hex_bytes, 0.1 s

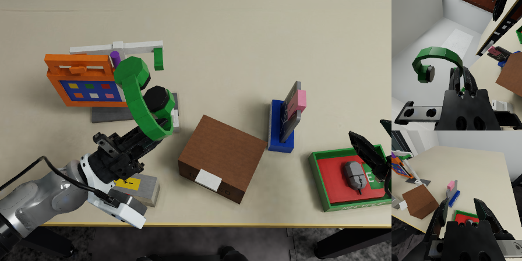R 277 471 243, -34 35 87, 93 1 36, 56. L -48 424 226, 82 -28 49, 43 88 -22, 6. Camera 677, 0 89 46, 100 0 0

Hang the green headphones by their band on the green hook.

8008008008008008004F77C082884D9037156C2FFF
